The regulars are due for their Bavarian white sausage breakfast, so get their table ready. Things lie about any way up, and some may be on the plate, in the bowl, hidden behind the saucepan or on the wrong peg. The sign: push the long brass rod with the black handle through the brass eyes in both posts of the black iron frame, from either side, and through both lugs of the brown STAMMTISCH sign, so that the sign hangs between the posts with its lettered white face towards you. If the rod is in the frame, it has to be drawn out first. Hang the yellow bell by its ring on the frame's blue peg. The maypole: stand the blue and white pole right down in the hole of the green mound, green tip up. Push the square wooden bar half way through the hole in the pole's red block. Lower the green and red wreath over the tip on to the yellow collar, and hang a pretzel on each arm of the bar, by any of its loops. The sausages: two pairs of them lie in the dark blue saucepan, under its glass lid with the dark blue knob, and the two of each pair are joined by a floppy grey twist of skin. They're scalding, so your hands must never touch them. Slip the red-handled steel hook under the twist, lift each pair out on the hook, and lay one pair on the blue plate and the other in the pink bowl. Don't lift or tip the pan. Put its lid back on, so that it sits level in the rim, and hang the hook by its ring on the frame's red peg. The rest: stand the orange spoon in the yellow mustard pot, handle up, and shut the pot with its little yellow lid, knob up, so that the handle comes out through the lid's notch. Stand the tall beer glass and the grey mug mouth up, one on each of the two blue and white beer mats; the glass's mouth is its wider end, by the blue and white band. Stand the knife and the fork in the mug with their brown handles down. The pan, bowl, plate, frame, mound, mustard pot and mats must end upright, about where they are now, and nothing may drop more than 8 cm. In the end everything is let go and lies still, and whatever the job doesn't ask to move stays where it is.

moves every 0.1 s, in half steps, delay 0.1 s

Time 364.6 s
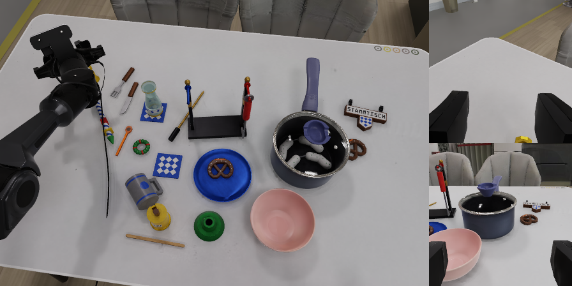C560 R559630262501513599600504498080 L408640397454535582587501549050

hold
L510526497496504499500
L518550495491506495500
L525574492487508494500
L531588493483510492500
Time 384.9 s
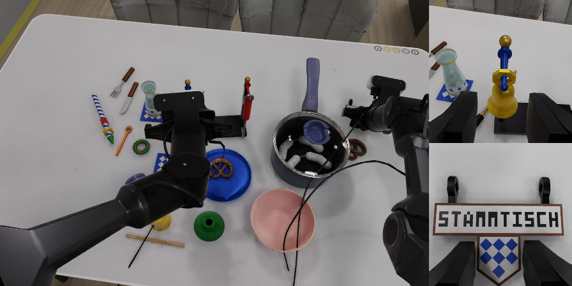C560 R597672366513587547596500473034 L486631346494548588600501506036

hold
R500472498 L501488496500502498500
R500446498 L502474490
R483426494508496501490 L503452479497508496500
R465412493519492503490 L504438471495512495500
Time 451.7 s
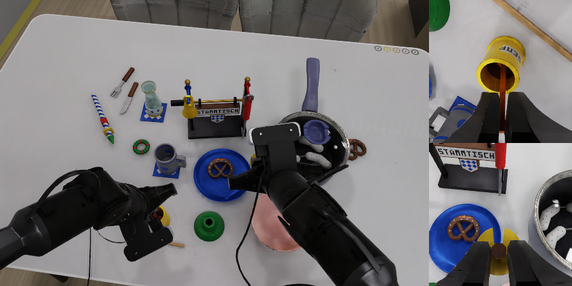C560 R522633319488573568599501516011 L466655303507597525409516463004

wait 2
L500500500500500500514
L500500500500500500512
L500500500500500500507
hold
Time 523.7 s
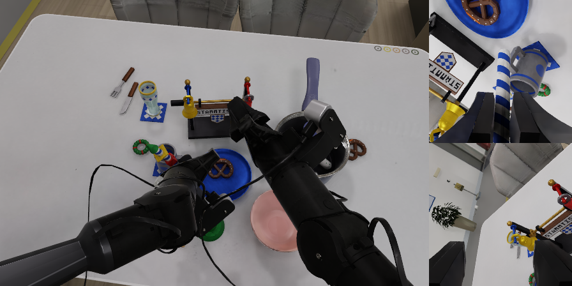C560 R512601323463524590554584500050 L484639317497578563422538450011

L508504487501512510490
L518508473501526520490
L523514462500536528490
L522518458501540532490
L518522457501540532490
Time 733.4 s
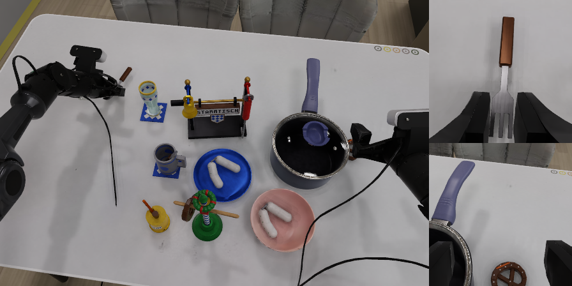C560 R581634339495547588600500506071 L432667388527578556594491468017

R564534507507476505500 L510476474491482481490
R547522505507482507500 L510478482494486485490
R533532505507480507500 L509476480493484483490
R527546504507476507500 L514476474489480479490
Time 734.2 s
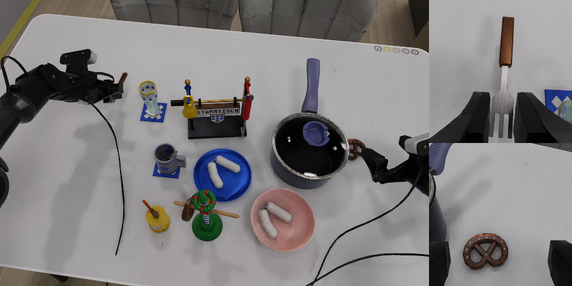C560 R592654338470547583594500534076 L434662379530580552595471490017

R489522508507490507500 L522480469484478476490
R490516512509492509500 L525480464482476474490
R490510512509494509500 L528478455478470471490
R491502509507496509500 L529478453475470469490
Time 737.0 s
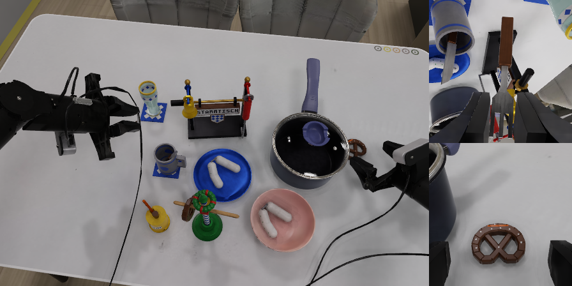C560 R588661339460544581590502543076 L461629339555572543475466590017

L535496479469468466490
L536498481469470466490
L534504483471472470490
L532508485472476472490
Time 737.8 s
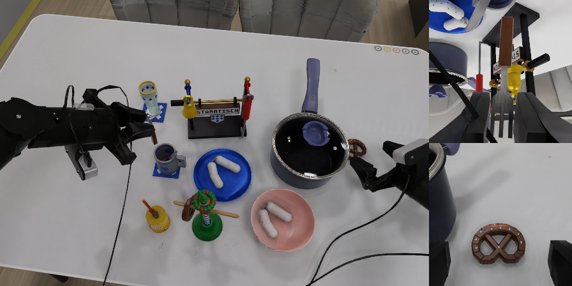C560 R588661339460544581590502543076 L468624333560565547444493582017

L512536498489500494490
L512538498489502496490
L510536499489502496490
L510538499489502496490
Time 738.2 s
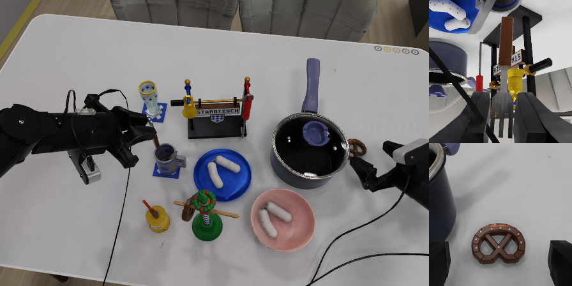C560 R588661339460544581590502543076 L468626333561564547443494582017

L510540499489502496490
L510536499488502498490
L510532499488502498490
L510530499487500496490
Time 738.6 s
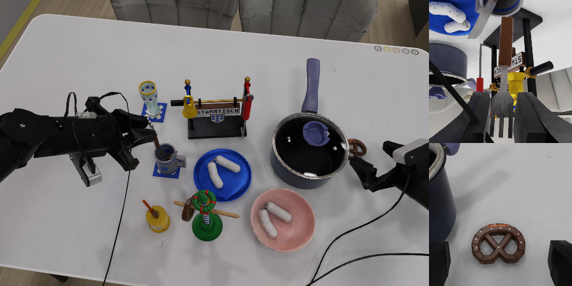C560 R588661339460544581590502543076 L468627333561563548443493582017

L510530499487502496490
L512530498487502496490
L512528498487502496490
L510522499488502498490
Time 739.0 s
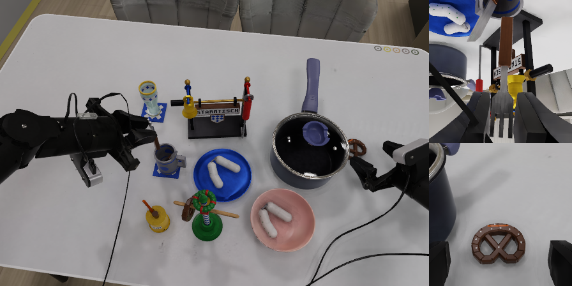C560 R588661339460544581590502543076 L468629333561564547442494582017

L510514497492502497490
L508504497
L506498499
L504496499
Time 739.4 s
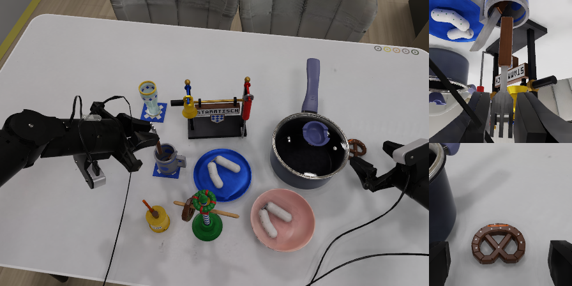C560 R588661339460544581590502543076 L469632333561565545442498582017

L502496500
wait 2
L500506500498496498490
L500514498495492495490
L499540494495494495490
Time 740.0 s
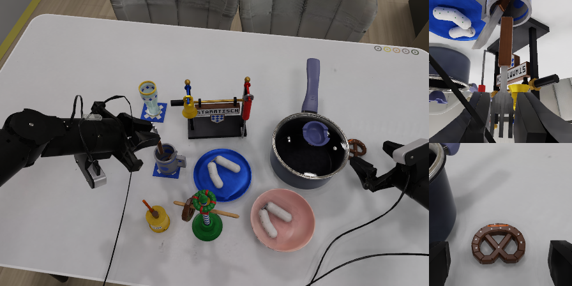C560 R588661339460544581590502543076 L470631333562565544442499582017

L499562490496496499490
L497558492
L497552494498500502490
L499546492
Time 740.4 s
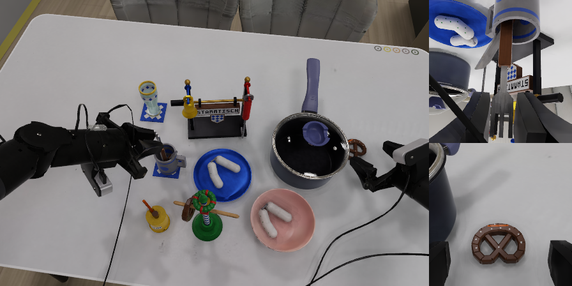C560 R588661339460544581590502543076 L470638332562564545440502580017

L499546490498504500490
L499542490
L499536492
L497530494
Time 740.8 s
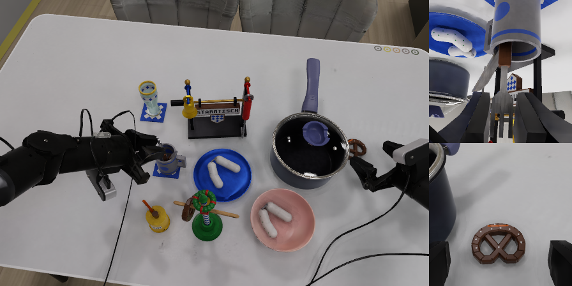C560 R588661339460544581590502543076 L470644332563564544441502581017

L497528494
L497526492
L495524495500500502490
L493520497
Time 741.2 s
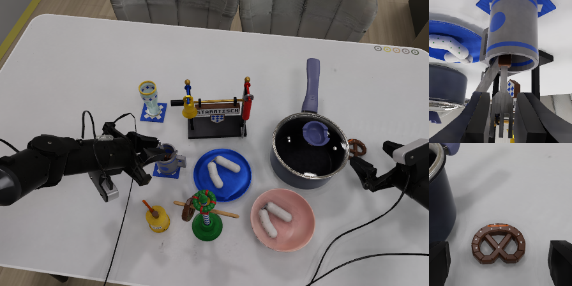C560 R588661339460544581590502543076 L470647333562564545440502580017

L495514495
L497510490
L498510488
L498508488
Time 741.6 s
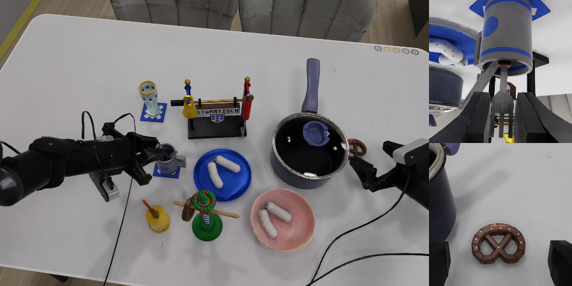C560 R588661339460544581590502543076 L470648334561564547439501579017

L498508488
L498508488
L501506490
L501504492
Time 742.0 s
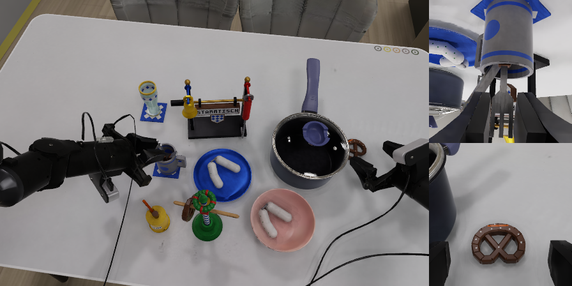C560 R588661339460544581590502543076 L470649333561564546439501580017

L501502494
L499502496
hold
hold
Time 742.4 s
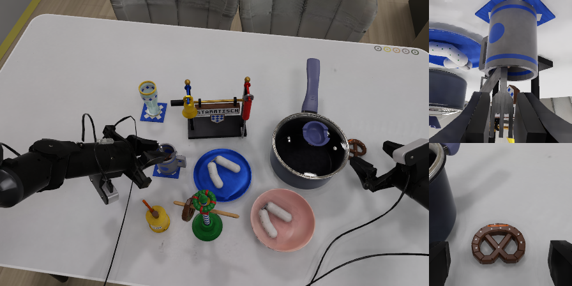C560 R588661339460544581590502543076 L470649332562564545440501580017

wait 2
R499522504497498494500 L500500500500500500514
R498546510493494491500 L500500500500498500514
R491546524493496493500 L500500500500498500511
R485540533495498495500
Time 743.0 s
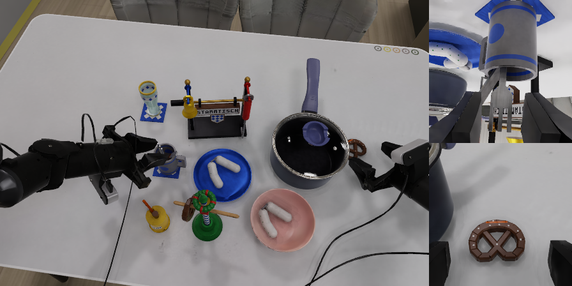C560 R589665340460545580590502544076 L470649332562564545441502580030

R481528535 L491490493
R480518531 L484482486
R487512522499500496500 L482480487
R496506515 L484476488
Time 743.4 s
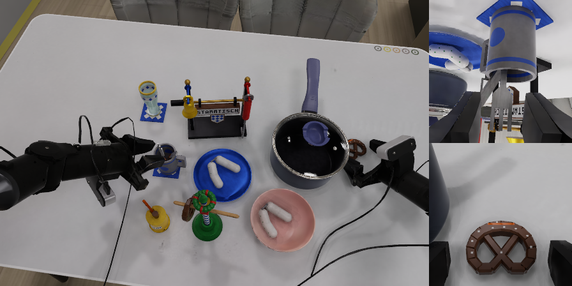C560 R585669344458546578589502546076 L468649331562565545440501580030

R501504510 L486478490
R501502508 L486480490
R499502506 L486482490
R499502504 L487484492
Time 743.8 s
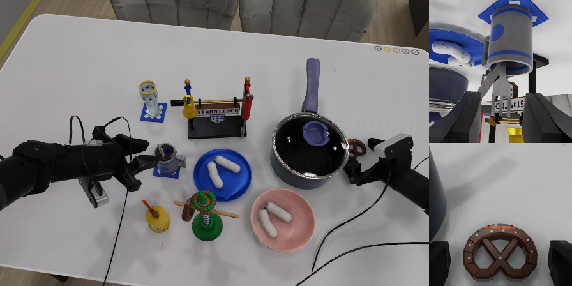C560 R585670345458546578589501547076 L466646329562564545440501580030

R499502506 L487484492
R501502506 L487484492
R501502506 L491488495
L495494497
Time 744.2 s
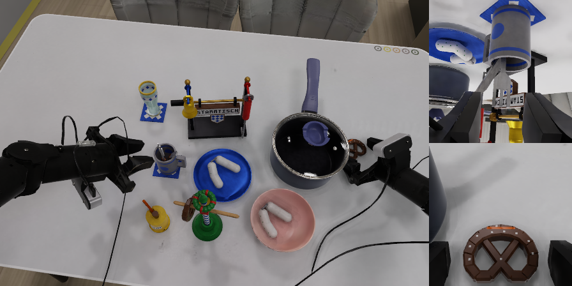C560 R585670346459547578589501546076 L464643328562564545441501580030

L498496500
L498496500
L498496500
L498496500
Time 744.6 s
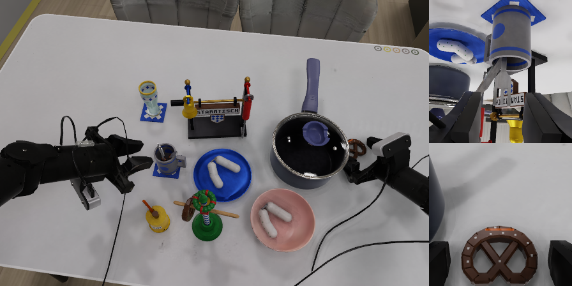C560 R585670346459547578589500546076 L464643328562564545441501580030

hold
R500500498500500500460
R500500500500500500460
R500500498500500500460
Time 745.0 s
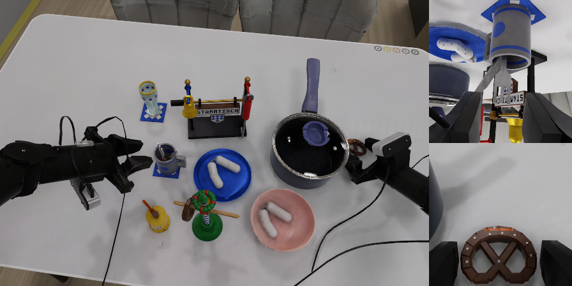C560 R585670346460547578589500546062 L464643327562564545440502580030

R500500498500500500460
R498500498500500500460
hold
hold
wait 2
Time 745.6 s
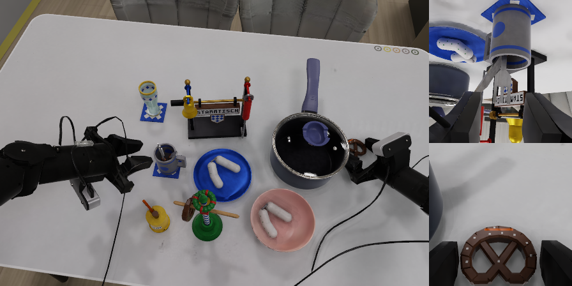C560 R585670346460547578589500545062 L464643327562564545440502580030

R500490498
R500478498
R502464500
R502452502
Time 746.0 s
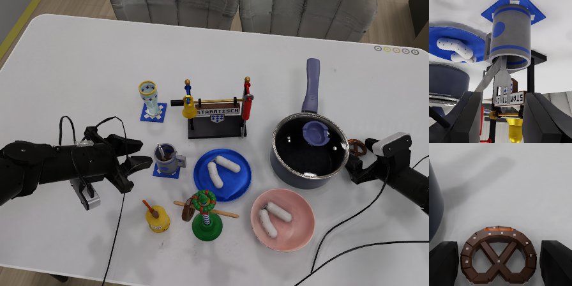C560 R585670346460548578589501545062 L464643327562564545440502580030

R510454497501506504490
R519460489501512508490
R531456479502520514490
R542452472501528520490
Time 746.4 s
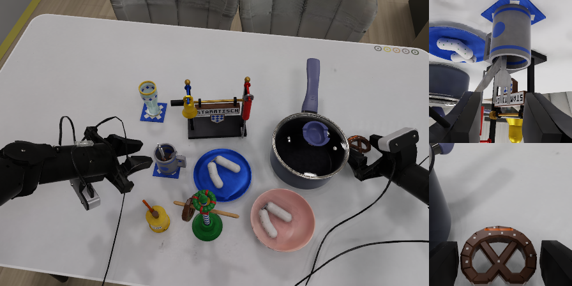C560 R585664345461547579590503543062 L464643327562564545440502580030

R542440470502534526490
R535432466502538528490
R513432468501540532490
R498436470501538534490
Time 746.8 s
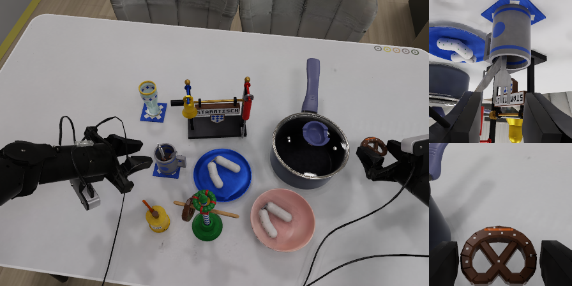C560 R590655339471544585596516525062 L464643327562564545440502580030

R476444471499536535490
R457452472499536535490
R439458473497532535490
R431462474497530535490
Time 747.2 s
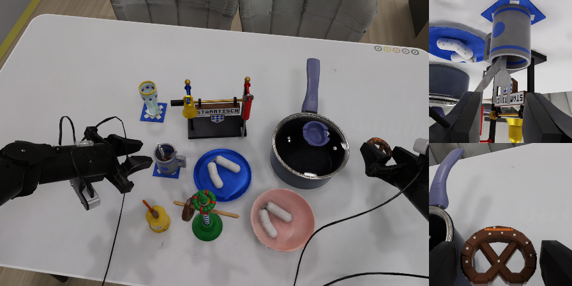C560 R587647333483541590594533502062 L464643327562564545440502580030

R449472483500522526490
R449476481500520526490
R442476476498520527490
R444480480500516524490
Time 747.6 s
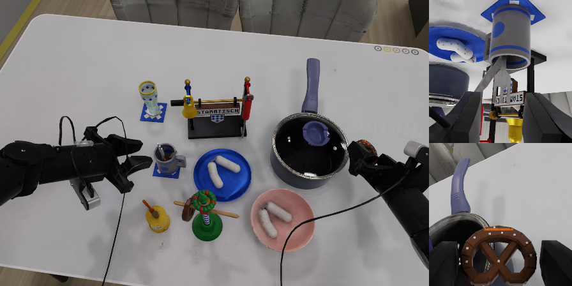C560 R577642328491542590587547487062 L464643327562564545440502580030

R440480477498514527490
R435482471498514529490
R444484476498512525490
R440488475496512527490
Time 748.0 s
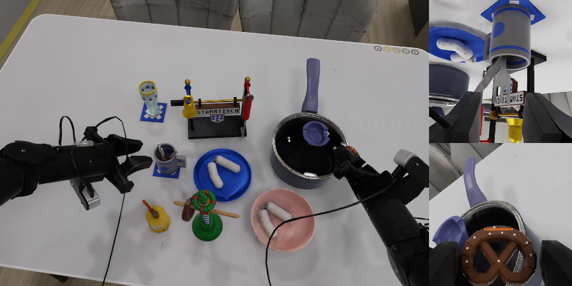C560 R569639323495543590578558477062 L464643327562564545440502580030

R435490471494512529490
R448494477497508523490
R444500476496506525490
R437504473494504527490
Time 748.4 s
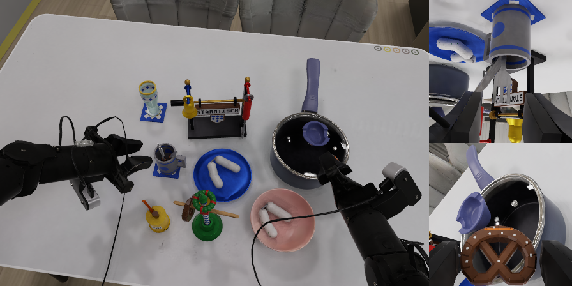C560 R558638316496546589561571465062 L464643327562564545440502580030

R449502481495502521490
R446508480493502523490
R440512477492502525490
R451512483494500517490
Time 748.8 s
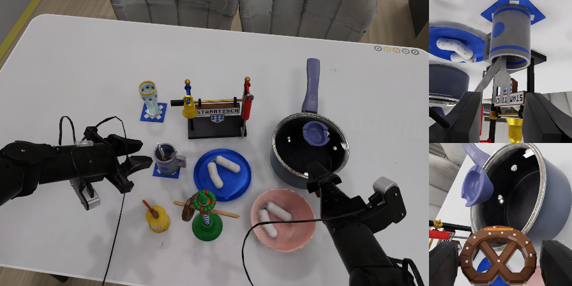C560 R549639310492550586545579458062 L464643327562564545440502580030

R448514479493502521490
R443514472492504525490
R436512463489504532490
R437508459485504535490
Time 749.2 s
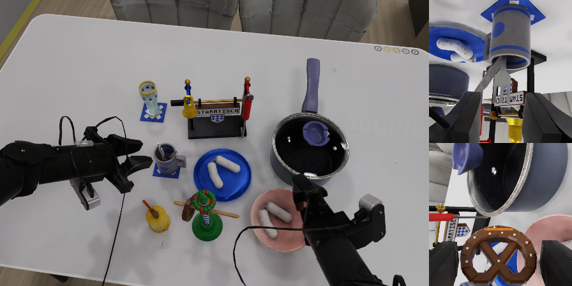C560 R540641303486553584527583452062 L464643327562564545440502580030

R440510462483504537490
R438514465483504535490
R439526471480504529490
R442534478479504523490
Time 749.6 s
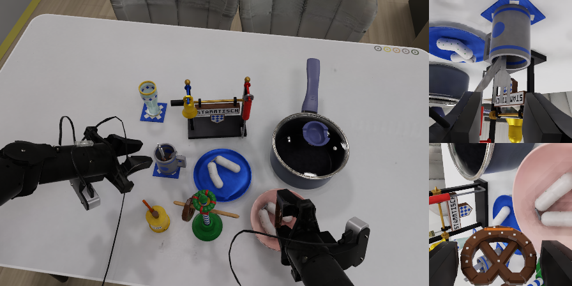C560 R530641295478556580501582443062 L464643327562564545440502580030

R456534488482502513490
R465538497484500504490
R470540502488498498490
R473538506491496495490
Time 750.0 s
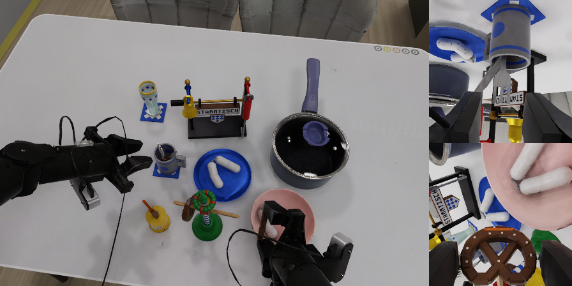C560 R524645291474560576487576436062 L464643327562564545440502580030

R477530509493496493490
R480522513497494492490
R478514515501492490490
R476512516502492490490
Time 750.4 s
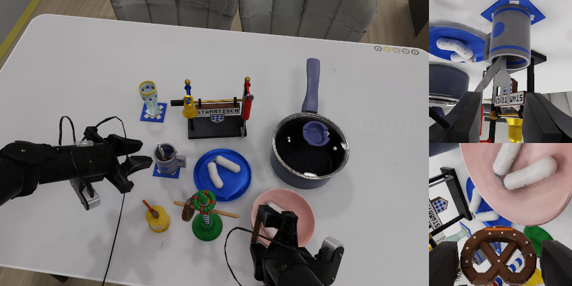C560 R521648290473563573483571432062 L464643327562564545440502580030

R476510516504492487490
R478512517502492488490
R480512517502492488490
R484512514502490488490
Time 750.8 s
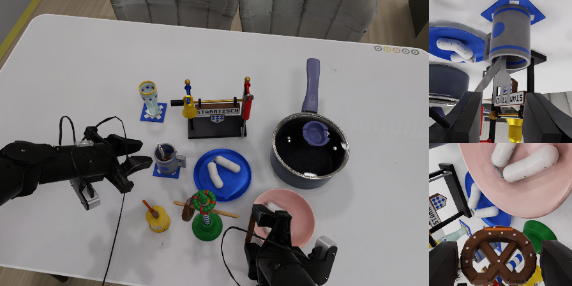C560 R519648291473563573483571432062 L464643327562564545440502580030

R488510514504490487490
R490510514504490487490
R490510514504490487490
R490512512502490488490
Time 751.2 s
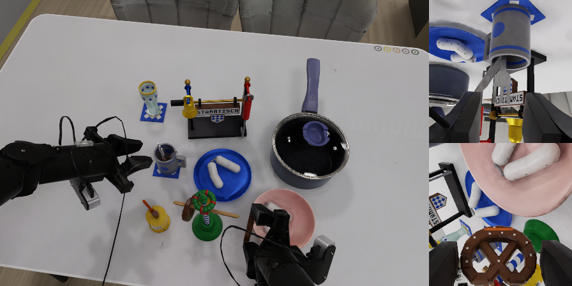C560 R518648291473563573482571432062 L464643327562564545440502580030

R490512512502490488490
R491508509502492490490
R495504507503494492490
R499500504503496495490
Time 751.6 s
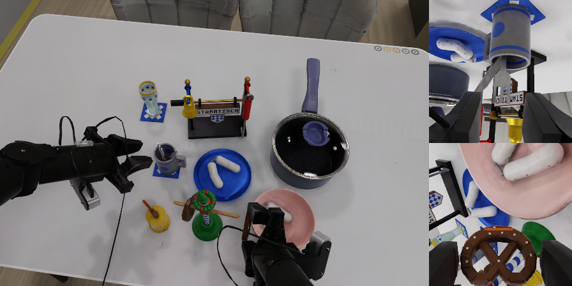C560 R517650292474564572487572432062 L464643327562564545440502580030

hold
hold
hold
hold
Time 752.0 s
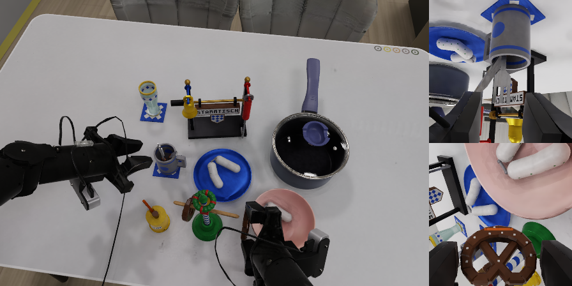C560 R517650292473563573490573433062 L464643327562564545440502580030

R500500500
R500500502500498502490
R498498502
R496496503501494504490
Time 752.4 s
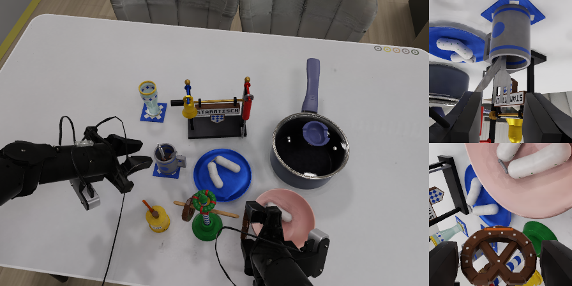C560 R516650293473563573490573433062 L464643327562564545440502580030

R496498503501492504490
R494498503499492504490
R486502502498494502490
R476504503
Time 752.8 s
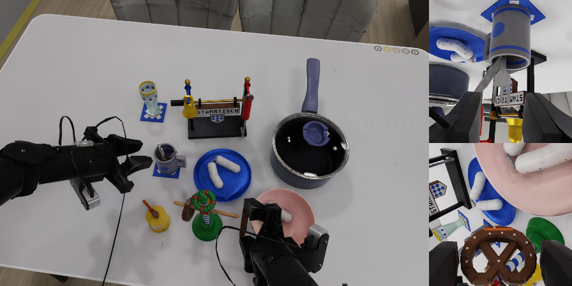C560 R515649294469561573491574433062 L464643327562564545440502580030

R469502507
R467498509
R477496509
R481496509
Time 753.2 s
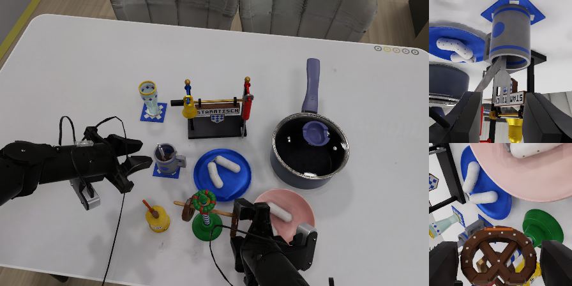C560 R511650294468563571491573432062 L464643327562564545440502580030

R483496507
R483496507502500500490
R484496504
R488496504
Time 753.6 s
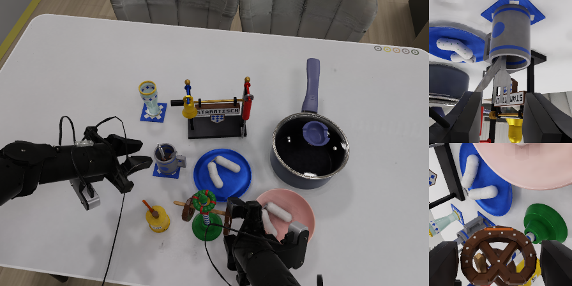C560 R508651295468563571491573432062 L464643327562564545440502580030

R490498503500500500490
R490500503
R492500503
R496496503
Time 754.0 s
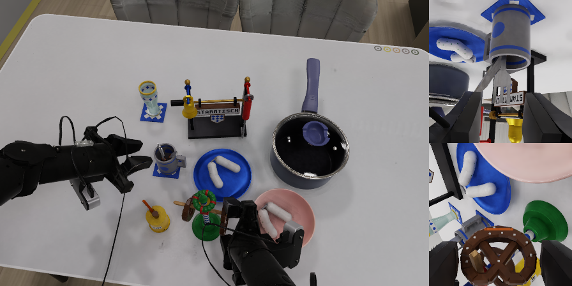C560 R506651295468563571491572431062 L464643327562564545440502580030

R498494502
R498492502
R498492502
R498492502
R498494502
R500496502
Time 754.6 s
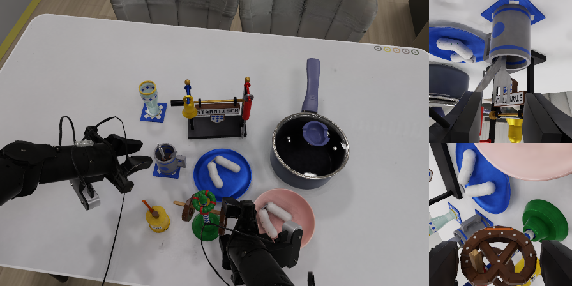C560 R506651295468563571491572431062 L464643327562564545440502580030

hold
hold
R500498500500498500514
R500498500500498500513
R498498500500498500510
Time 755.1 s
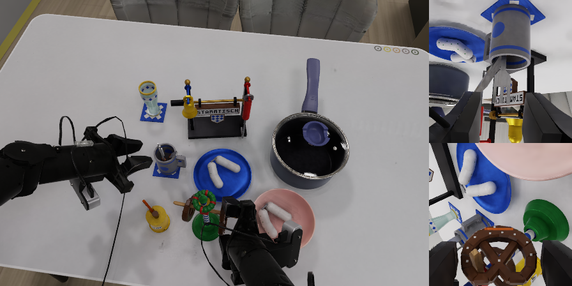C560 R506651295468563571492572432068 L464643327562564545440502580030

hold
hold
hold
hold
